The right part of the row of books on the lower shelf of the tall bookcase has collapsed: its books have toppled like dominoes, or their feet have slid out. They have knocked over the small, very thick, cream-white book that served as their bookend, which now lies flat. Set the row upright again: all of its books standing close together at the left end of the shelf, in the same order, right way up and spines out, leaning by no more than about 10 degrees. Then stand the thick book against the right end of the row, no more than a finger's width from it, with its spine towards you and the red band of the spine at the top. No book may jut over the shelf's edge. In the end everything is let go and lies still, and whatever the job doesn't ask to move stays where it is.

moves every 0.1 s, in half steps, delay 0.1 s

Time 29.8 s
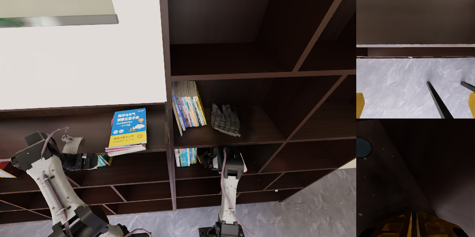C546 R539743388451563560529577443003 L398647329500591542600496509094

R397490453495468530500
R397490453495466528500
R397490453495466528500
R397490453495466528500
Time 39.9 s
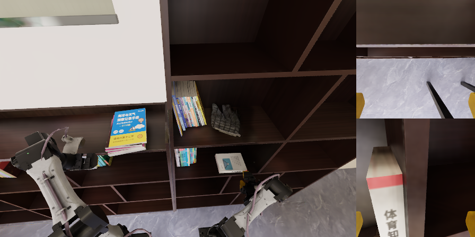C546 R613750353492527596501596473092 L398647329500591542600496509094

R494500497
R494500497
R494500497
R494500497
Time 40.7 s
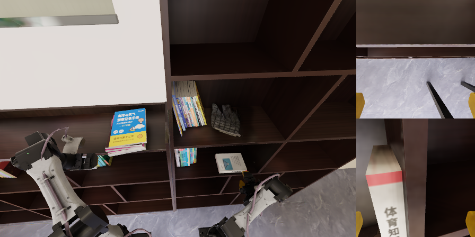C546 R612750353492527596500596473092 L398647329500591542600496509094

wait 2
R498500504
R497498510
R494498519
R488500533
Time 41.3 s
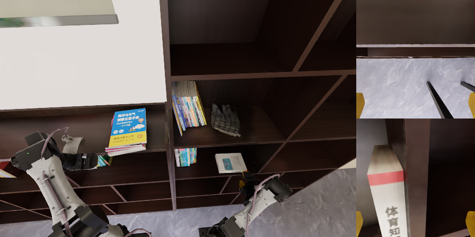C546 R612749353492527596500596473092 L398647329500591542600496509094

R489504545
R498508552
R508510555498506500500
R514508558498508498500
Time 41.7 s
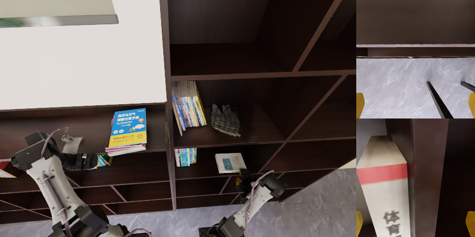C546 R608750359488527596500596473092 L398647329500591542600496509094

R515510548498508498500
R514512536498508498500
R514516520498508500500
R513516509496508500500
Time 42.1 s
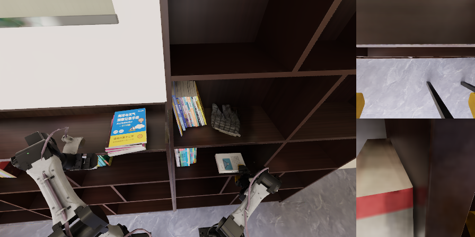C546 R608751365489527596500596473092 L398647329500591542600496509094

R511532491492510503500
R509546477485514508500
R506564462481518512500
R497582449474518517500
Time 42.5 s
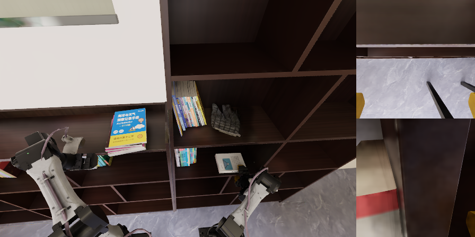C546 R608752365490528596499596472093 L398647329500591542600496509094

R498582443474518517500
R501578438474520517500
R501576432474520515500
R502576428474520515500
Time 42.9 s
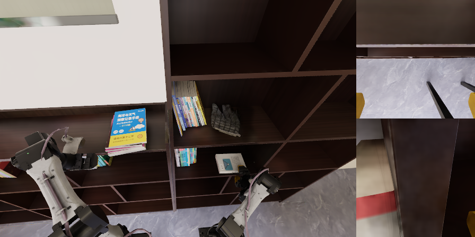C546 R608753364489527596499596473094 L398647329500591542600496509094

R502574428474520513500
R502572430474520513500
R500570430474520513500
R500570430474520513500
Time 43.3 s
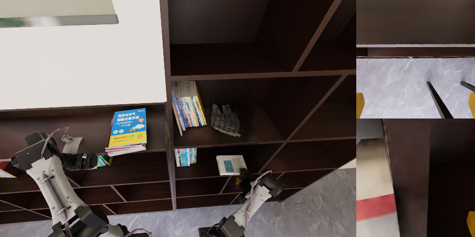C546 R609753360490526596499596474094 L398647329500591542600496509094

R497568431474520513500
R497566433476520514500
R499564434476520514500
R499562436476518514500
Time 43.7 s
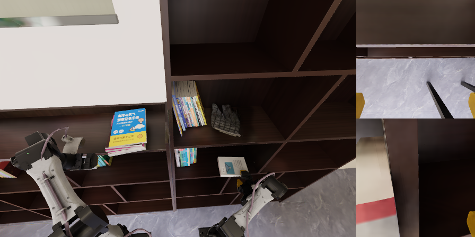C546 R610753356491526596499596474094 L398647329500591542600496509094

R499548450481514510500
R500532460485510506500
R501514474490506503500
R502494486496500498500
